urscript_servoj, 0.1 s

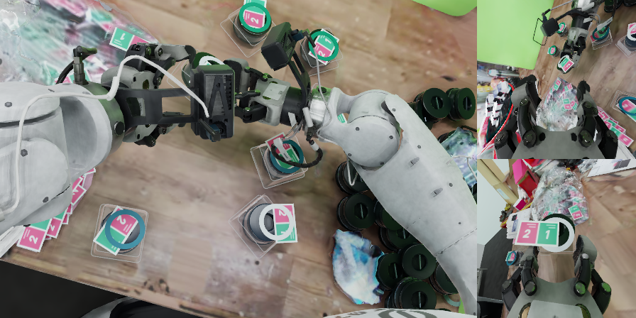R joints -62 -69 54 -69 -40 -35 24, 469 0 109, 37 87 -33, 75 -49 -44, 71. L joints 42 -28 -24 -122 71 -15 -22, 405 86 262, 50 -66 -56, -80 -11 -59, 71. Camera 148 201 861, 25 -28 -92, -8 -96 27
servoj([-1.0839, -1.2061, 0.9501, -1.2068, -0.6995, -0.6153, 0.4225]) # right
rq_move(105) # right
servoj([0.7399, -0.4817, -0.4248, -2.1357, 1.2462, -0.2657, -0.3768]) # left
rq_move(105) # left

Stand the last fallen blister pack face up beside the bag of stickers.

servoj([-1.1216, -1.2192, 0.9412, -1.2398, -0.8492, -0.4677, 0.3369]) # right
rq_move(191) # right
servoj([0.7269, -0.5230, -0.4519, -2.1305, 1.1568, -0.2326, -0.4583]) # left
rq_move(104) # left
